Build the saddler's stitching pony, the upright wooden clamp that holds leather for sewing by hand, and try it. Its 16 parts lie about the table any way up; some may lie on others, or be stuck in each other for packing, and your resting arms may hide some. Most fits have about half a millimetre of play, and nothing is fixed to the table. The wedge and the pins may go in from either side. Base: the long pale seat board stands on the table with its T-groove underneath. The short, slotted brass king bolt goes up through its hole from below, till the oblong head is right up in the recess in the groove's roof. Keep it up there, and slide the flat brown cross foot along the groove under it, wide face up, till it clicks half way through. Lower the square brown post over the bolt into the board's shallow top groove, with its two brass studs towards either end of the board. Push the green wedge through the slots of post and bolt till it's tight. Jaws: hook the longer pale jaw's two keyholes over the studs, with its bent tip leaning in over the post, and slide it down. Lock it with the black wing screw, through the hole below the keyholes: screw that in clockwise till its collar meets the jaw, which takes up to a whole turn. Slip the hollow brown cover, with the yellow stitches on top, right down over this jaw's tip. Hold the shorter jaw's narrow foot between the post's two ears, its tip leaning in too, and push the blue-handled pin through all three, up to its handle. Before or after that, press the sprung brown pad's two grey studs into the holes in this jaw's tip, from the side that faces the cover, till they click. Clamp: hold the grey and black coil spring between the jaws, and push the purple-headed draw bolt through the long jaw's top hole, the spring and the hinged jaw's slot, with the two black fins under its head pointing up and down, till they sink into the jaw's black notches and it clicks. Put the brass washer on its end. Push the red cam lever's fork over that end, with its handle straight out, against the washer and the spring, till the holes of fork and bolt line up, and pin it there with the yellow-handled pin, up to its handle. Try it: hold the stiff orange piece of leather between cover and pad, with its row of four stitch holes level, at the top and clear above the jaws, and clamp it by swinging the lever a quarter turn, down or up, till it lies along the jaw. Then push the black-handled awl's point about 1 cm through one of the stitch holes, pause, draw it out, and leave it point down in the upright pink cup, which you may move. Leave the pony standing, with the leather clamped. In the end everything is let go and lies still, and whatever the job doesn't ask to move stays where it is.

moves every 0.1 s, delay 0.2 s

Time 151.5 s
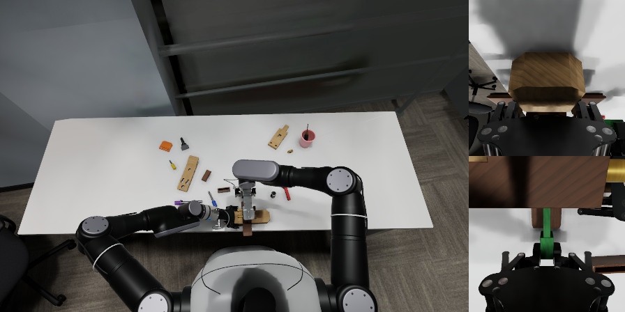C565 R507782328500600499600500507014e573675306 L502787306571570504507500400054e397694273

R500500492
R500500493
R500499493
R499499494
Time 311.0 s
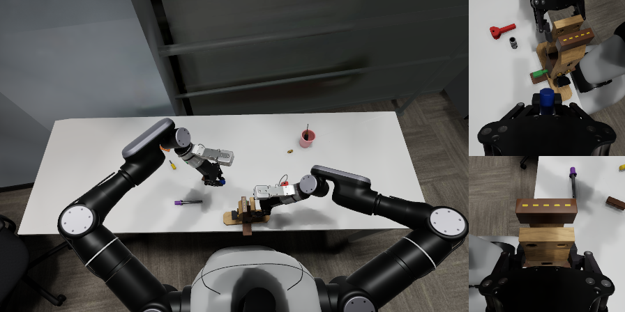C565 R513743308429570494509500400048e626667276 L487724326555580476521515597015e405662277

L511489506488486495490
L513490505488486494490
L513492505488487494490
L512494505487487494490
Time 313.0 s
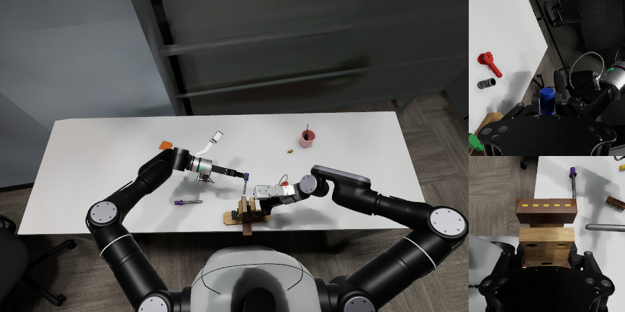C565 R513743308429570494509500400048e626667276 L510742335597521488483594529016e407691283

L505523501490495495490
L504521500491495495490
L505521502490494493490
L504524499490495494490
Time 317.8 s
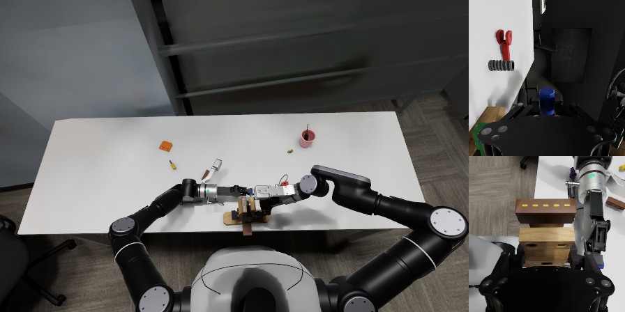C565 R513743307429570494509500400048e626667276 L514764328600502499498600499016e409716277

L501500491
L501500491
L501500491
L501500491
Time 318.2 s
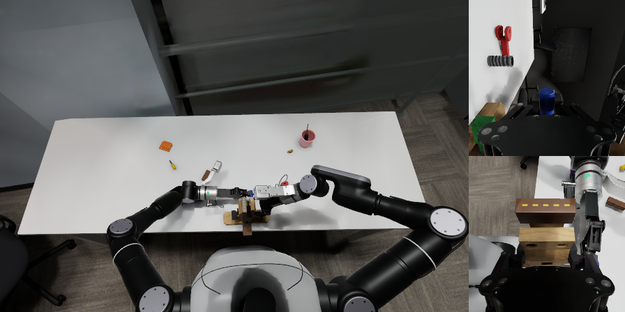C565 R513743307428570494509500400048e626667276 L514764326600502499498600499016e408716275

L501501491e496505493
L501501491e496505492
L500500491
L500500492
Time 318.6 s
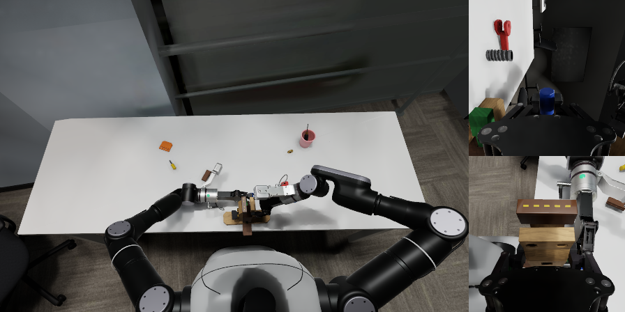C565 R513743307429570494509500400048e626667276 L514764323600502499498600499016e406716274

L500500493
L500500492500500499490
L501501491
L502501490
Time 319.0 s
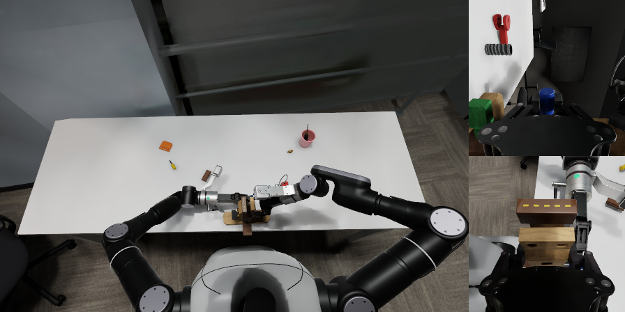C565 R513743307428570494509500400048e626667276 L514764320600501500499600499016e405717272

L501501491
L500501491
L500501491
L501501491
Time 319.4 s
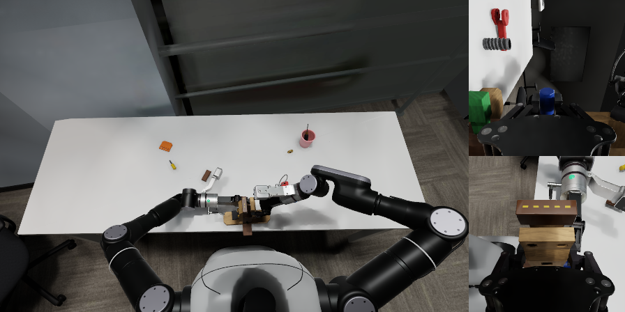C565 R513743307429570494509500400048e626667276 L515764318600501499499600499016e404717271

L501501490
L501502490
L502502491
L502502492
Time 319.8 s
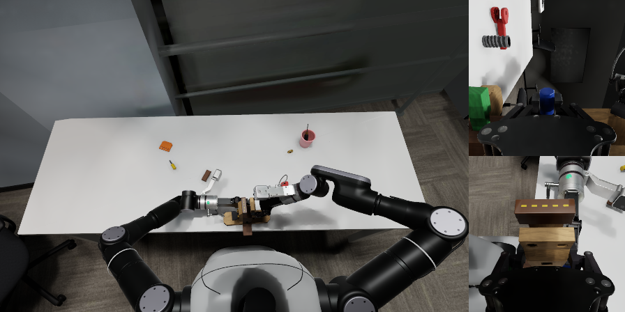C565 R513743307428570493509499400048e626667276 L515764317600501501499600500016e403717270

L502502492
L502502492
L502502492
L502502492
L502502492
L502502492499501500517
L502502492499501500517
L502502493499501500514
L500502496
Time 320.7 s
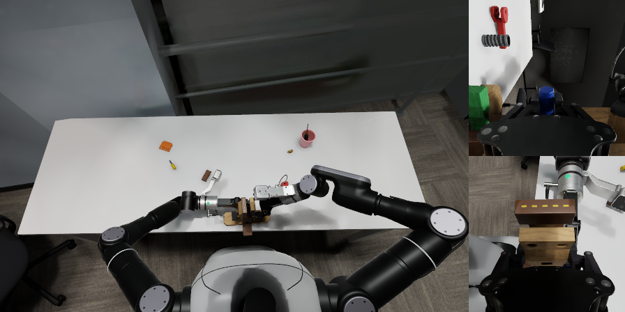C565 R513743307428570494509500400048e626667276 L515764316600501500499600500029e403717269

L500501496
L500501497
L500501498
L500501498
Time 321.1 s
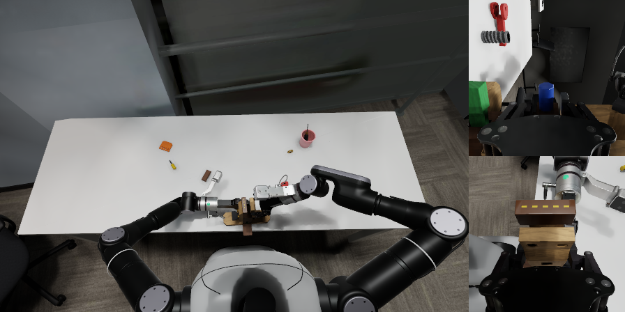C565 R513743307428570493509500400048e626668275 L515764316600501500499600499031e402717269

L501501498
L501501498
L500501498
L500501498
L500501498
L501501498
L501501498
R502500501500501503490 L495501498
R504500502500501505490 L489501498
R506500502500501506490 L485502499
R506500502499500507490 L485502499
R506501502499500507490 L486503500
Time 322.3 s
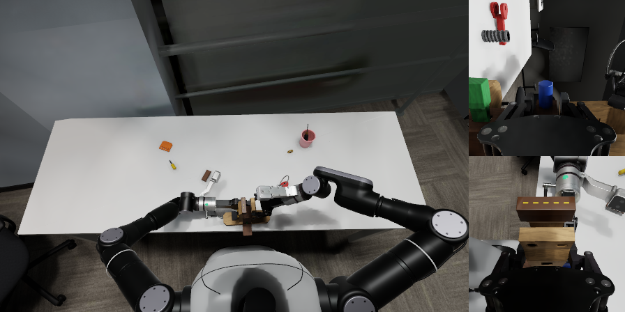C565 R514743307424565493509500400048e628669274 L512763315600500500500600499031e401716268

R505501502500501505490 L488502501
R504501502500501504490 L490502501
R502500501 L493502501
R503500501500500502490 L493502501
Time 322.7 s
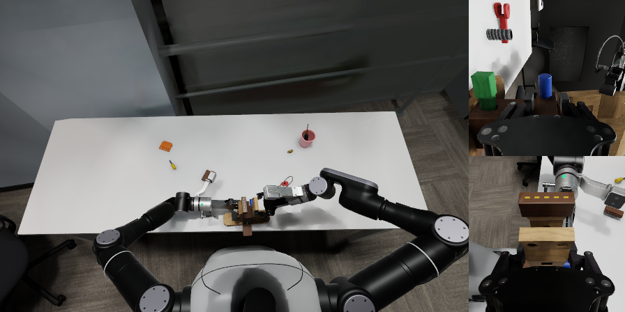C565 R515743307419559493509500400048e630672271 L508763315600500500500600499031e400715267

R503500501500500503490 L492502501
R503501501500500504490 L491502501
R503500501500500503490 L491502502
R502500501 L494502502
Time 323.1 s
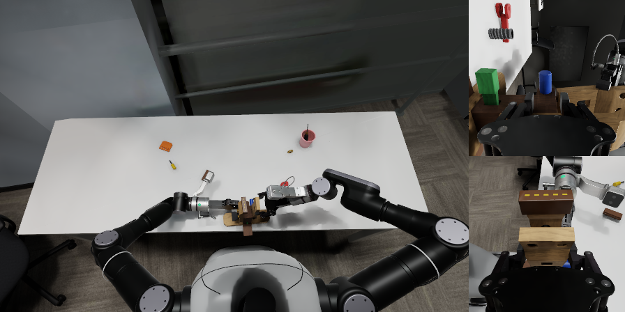C565 R516743307417556493509500400048e631673270 L505763315600500499500600499031e399714266

Re502505498 L497502502
Re502505498 L498502502
L498501502
L499501502
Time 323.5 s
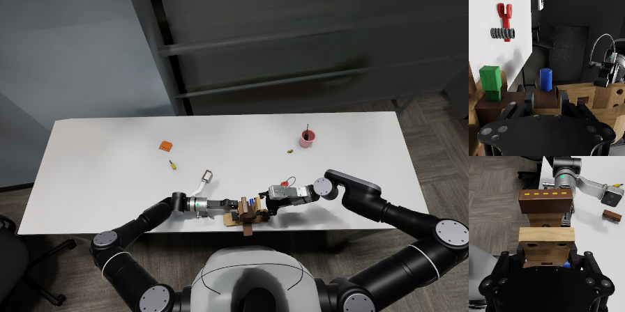C565 R517743308417555493509500400048e631674269 L504764315600501499499600499031e398714266

hold
R500500500500500501516
R500500500500500501516
R500500500499500500514
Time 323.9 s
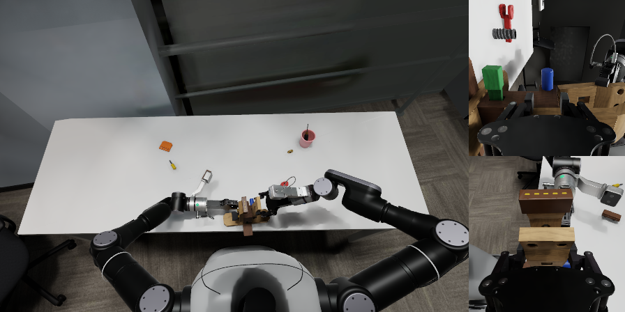C565 R517743308416554493508500400048e631674269 L504764315600501500499600499031e398714266

R499500498
R499500498
R499500498
hold
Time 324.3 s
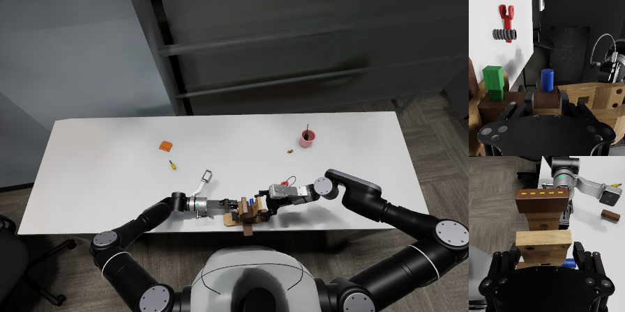C565 R517743308416554493508499400062e632674268 L504764315600501500499600499031e398714266

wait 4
R509488500 L499495509507500502500
R518476500 L498490518514500505500
R516475503 L498489518512500504500
R514477506504506503500 L495489516513501504500
R514476509506511506500 L492491517517501505500
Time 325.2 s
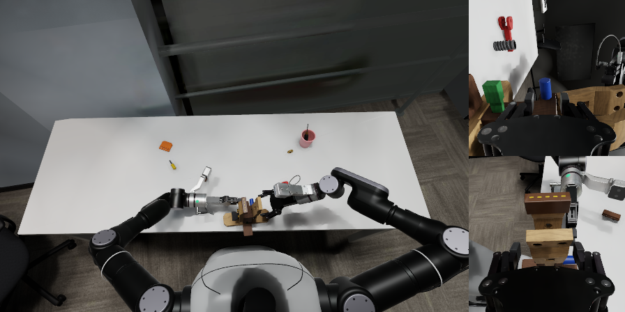C565 R521737308417554492509499400062e635675262 L503761320600506500494599512031e398712267

R515484512506515508473 L484489522520501505500
R514494512506516508473 L479492520519502506500
R514506511503517509482 L473494519519502507500
R514512510502517509500 L470495517519502506500
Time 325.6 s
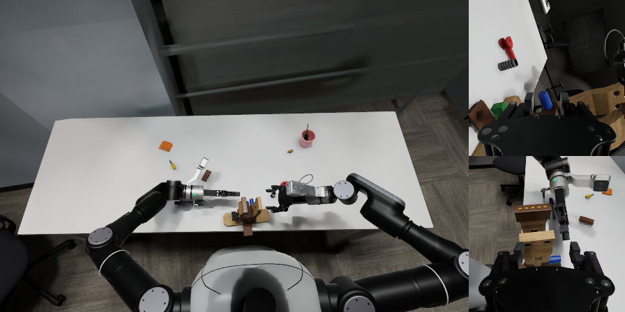C565 R527730312412546513490507401039e639679249 L498759327599514500487592537031e397708268

R514520509500517507500 L466498515518502506500
R513522509500516507500 L464500512517502506500
R508516504500510504500 L474501507510501504500e494499492
R508519503499511503500 L474503505509502504500e495500492
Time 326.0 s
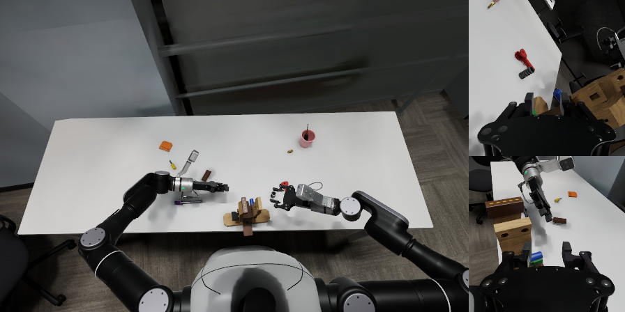C565 R532736318413534536464507407036e641682240 L484757333597524501480577561031e394704266

R509522507499514504500 L469503504513503504500
R507522503498511503500 L470503505511502504500
R506523503498511502500 L470504503510502504500
R507525505499513503500 L467507501513503505500
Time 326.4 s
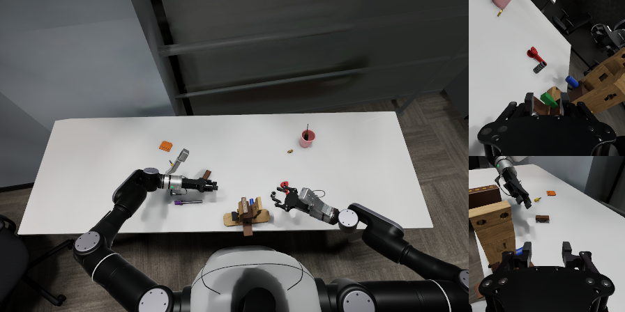C565 R535743321419530550449504414036e640682241 L474758334596529501479565573031e392703263

R506526501498511502500 L467507501511503505500
R506528501498511501500 L468508499510503505500
R506529503498513501500e497512519 L465509498512504505500
R505529501498512501500e496516516 L466509497511503504500
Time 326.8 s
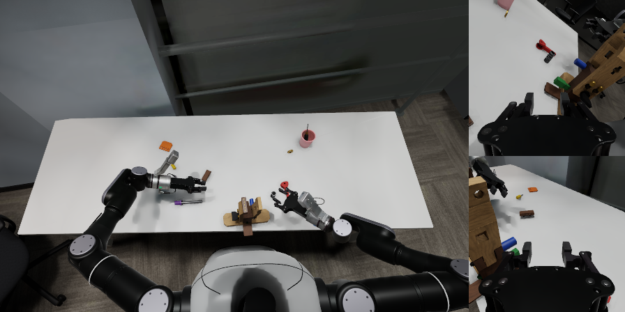C565 R537751323427528562436502423036e639684247 L463761334594534502480552583031e391701261

R505528502498513501500 L467511496510503504500
R504530501497513500500 L466514493511504505500
R503526501498512499500 L468514493510504505500
R504529500498512499500 L469514492510504505500
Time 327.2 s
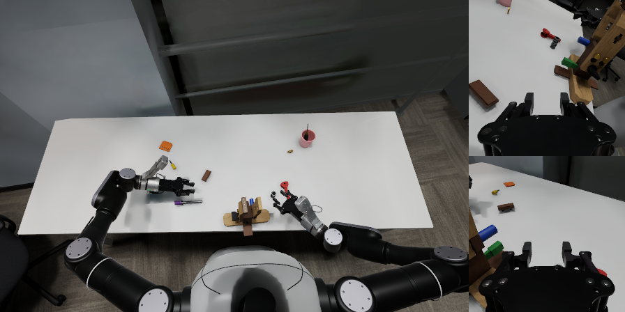C565 R540763325441530575421500439036e636690258 L448765332591541503483533593031e389701258

R504533501498513499500 L468516490511505505500
R503531500497511498500 L470515489510504505500
R499526503498507499500e489523511 L473515489509504505500
R499522507499505500500e490520507 L477515489509505504500
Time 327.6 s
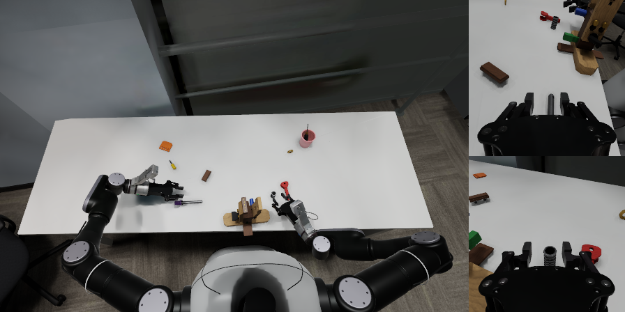C565 R541773325454533583413500451036e632698266 L438770329589546503487518597031e388701256

R501520507500504499500 L480514490507504504500
R501515505 L484511491505503503500
R501508503 L489510493504502502500
R501502502 L493511494502501502500
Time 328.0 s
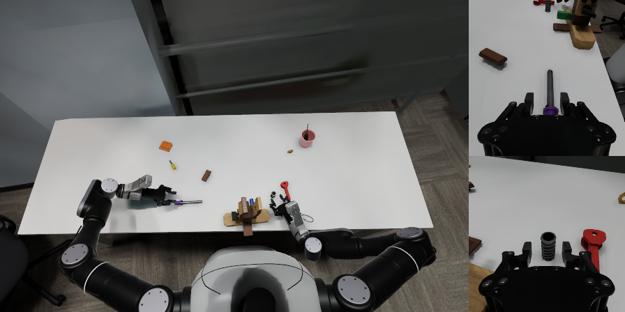C565 R540781328458534584410500456036e628704269 L431774325587550504492506600031e387701255

L495510495501501502500
L495509495
L496508496501501501500
L497509495
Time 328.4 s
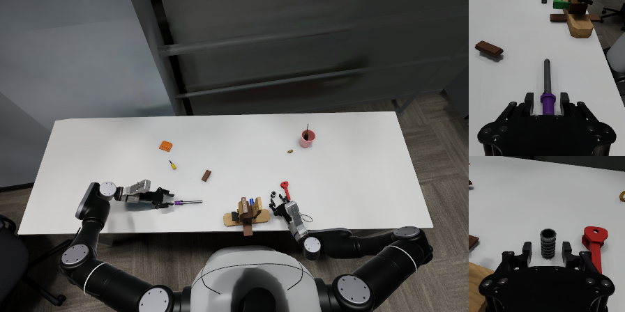C565 R540781328458534584410500456036e627705270 L428778324586551504494503600031e387701254

L497509495501501501500
L498507496e501496504
L499503498e501495504
hold
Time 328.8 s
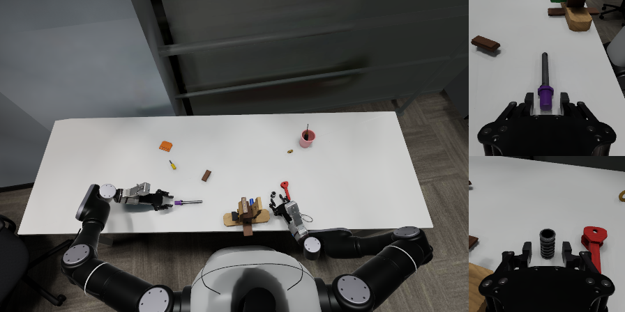C565 R541781328459534585410500456036e627705270 L427780322585552504495501600031e388702255

hold
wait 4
R498505505 L504506501501500499500
R496508508 L507511502
R495508507 L508512500
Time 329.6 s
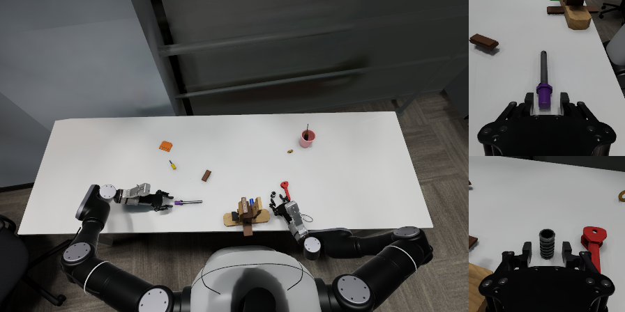C565 R540782329459533585410501456036e627706271 L428782323585552504495500600031e388702256

R496508505 L506509500
R497507504 L505508500
R497506504 L505508499
R498504502 L503505499
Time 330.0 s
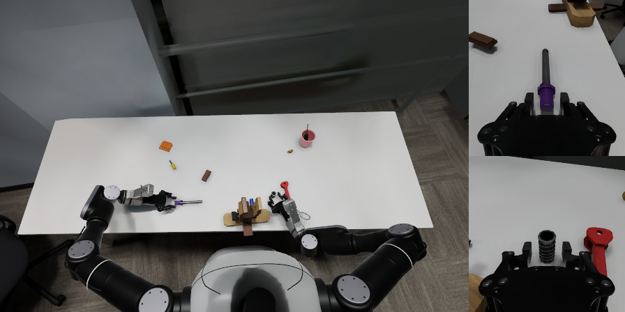C565 R539785332459533585410501456036e625707272 L431785323586551504495500600031e389703257

R498504502 L503504499
R498506502 L504505500e502497506
R497506503 L505507499e503497506
R498505502 L502505499
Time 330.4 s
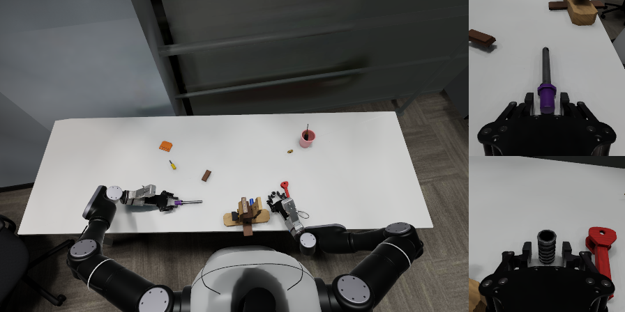C565 R538786333459533585410501456036e624708273 L432787323586551504495501600031e390704258

R499502500499500501464 L501501500500500500468
R500501499499500501464 L500500500500500500468
R500501499500500500476 L500500500500500500480
R500501499500500500481 L500500500500500500483
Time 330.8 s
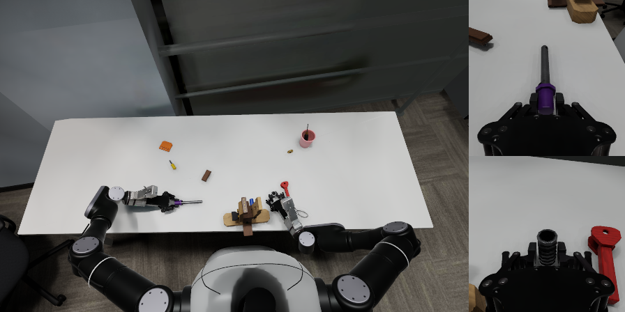C565 R538787334459533585410500456020e623709274 L432788323586552504495501600017e390703259

R500501499500500500481 L500500500500500500484
R500501499499500500481 L500500500500500500483
hold
hold
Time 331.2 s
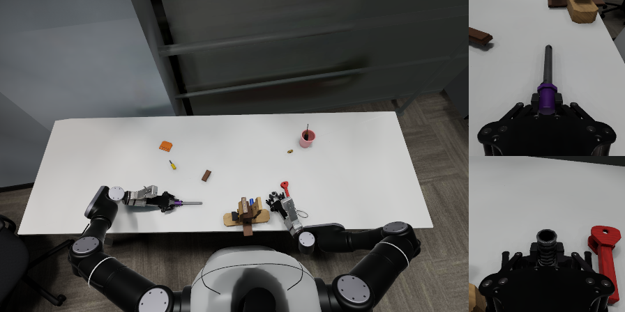C565 R538787334459533585410500457020e623709274 L432788323586552504495501600017e390703259

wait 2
R502482500
R504463500
R507458503502496494490
R509464505503493488490
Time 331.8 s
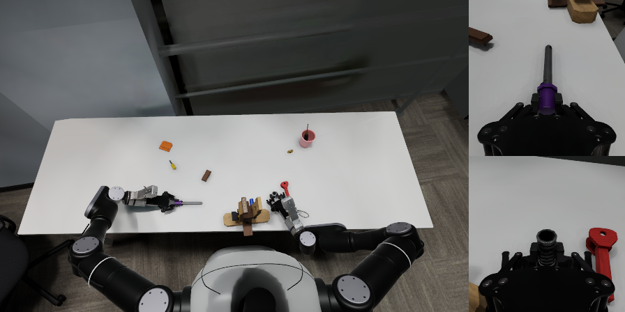C565 R539781333459535584410500456020e626705272 L432788323586552504495501600017e390703259

R511469506503492485490
R510470506503491485490
R511470506503490484490
R511470506503490484490
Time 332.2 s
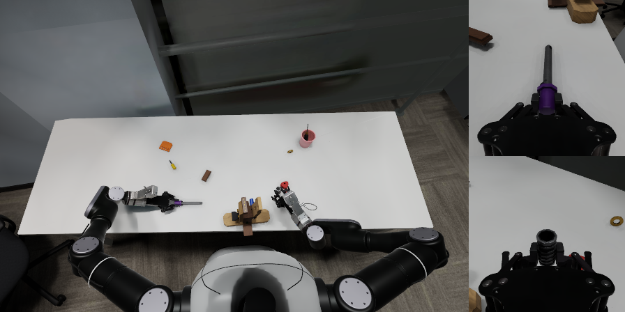C565 R543770335457541580418519446020e633693265 L432788323586552504495501600017e390703259

R510469506504490485490
R510469506504490485490
R510469507504489485490
R508469507505489485490
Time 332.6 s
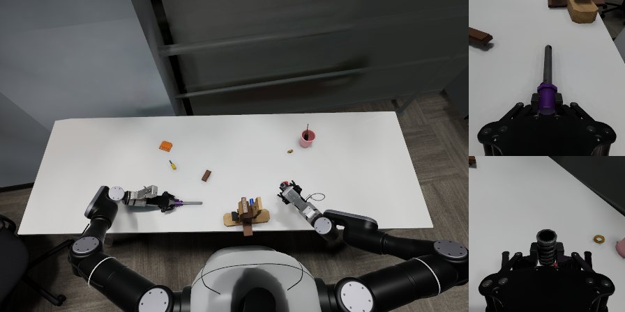C565 R548759336455550574437541434020e638685254 L432788323586552504495501600017e390703259

R508470507505489486490
R507471506504488486490
R507472507505488486490
R505473506505488486490
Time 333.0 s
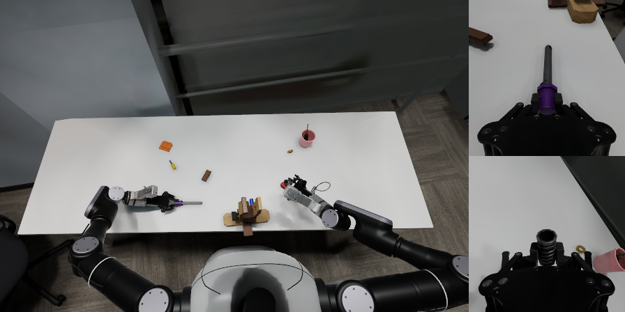C565 R551750337454557568460555427020e640682246 L432788323586552504495501600017e390703259

R505475504504487486490
R504475505505487487490
R504477506505487487490
R503478505504486487490
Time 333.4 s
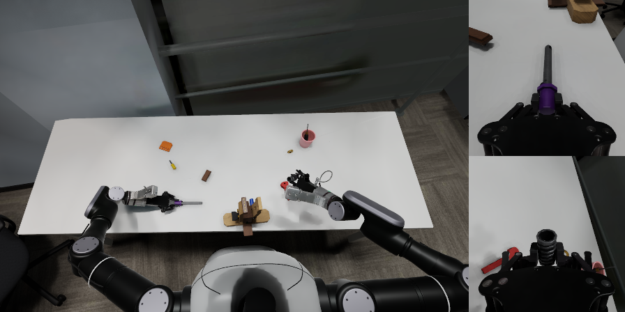C565 R553742337454562563483563425020e640681243 L432788323586552504495501600017e390703259

R502479504504486488490
R501480504505486488490
R499482503505485488490
R498482503504485488490
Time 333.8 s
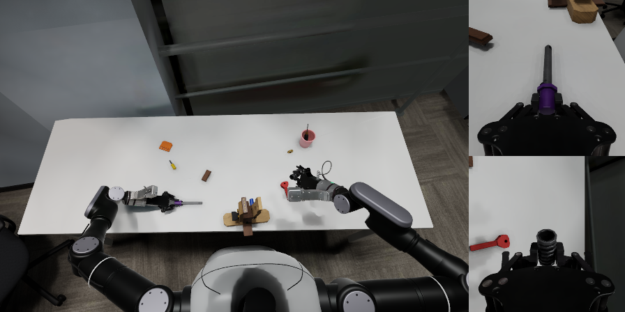C565 R554735338453569556514568428020e640680244 L432788323586552504495501600017e390703259

R498484503504485488490
R498484503505484489490
R497486502504484490490
R497487502504484490490
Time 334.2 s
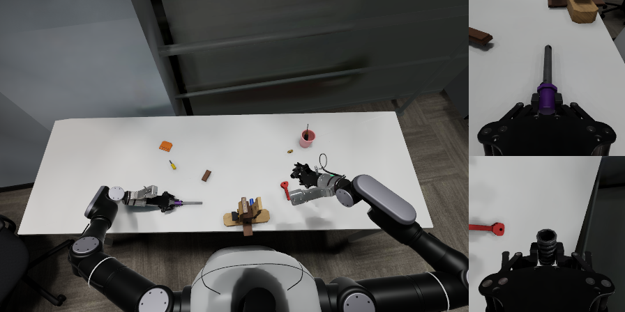C565 R553731337454574549538567436020e640679247 L432788323586552504495501600017e390703259

R495488501504483489490
R495489501504483490490
R494490501504483491490e497501515
R494491500504483491490e496502515
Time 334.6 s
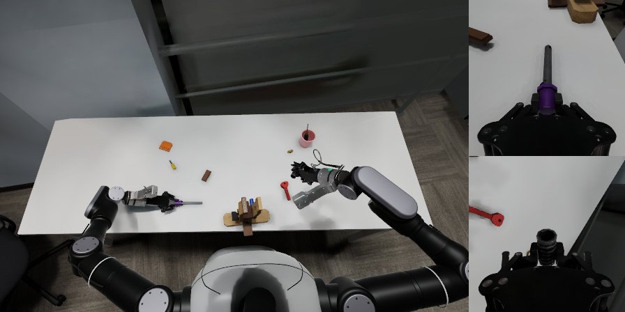C565 R551727337454578541561562451020e638678252 L432788323586552504495501600017e390703259

R492494499503483491490
R492495499503483491490
R492494499504482492490
R492494499504482493490
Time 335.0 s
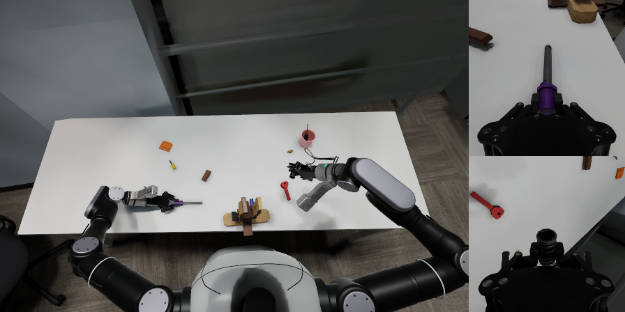C565 R549725336455583534578555471020e636677258 L432788323586552504495501600017e390703259

R491496499503482493490
R490497499503482493490
R489498499503482493490
R489499498503482493490
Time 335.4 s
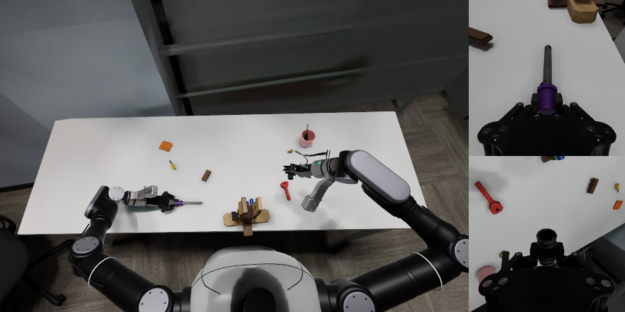C565 R545724334456586524589546498020e633675265 L432788323586552504495501600017e390703259

R488500498503481494490
R488501498503481495490
R487502497503481496490
R486503496502481496490
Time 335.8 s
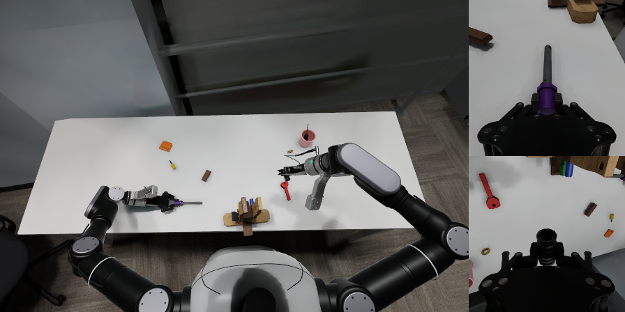C565 R540725333458589516589538524020e629673272 L432788323586552504495501600017e390703259

R485504496502481496490
R485505496502481496490
R485507495502480497490
R484507495502480497490
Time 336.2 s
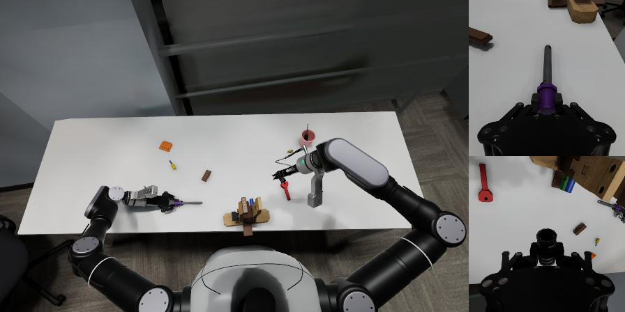C565 R535727331460591508581531549020e625673279 L432788323586552504495501600017e390703259

R483508495501481498490
R482509495501480499490
R487511494501479497490e478454509
R487513493501478496490e476468512
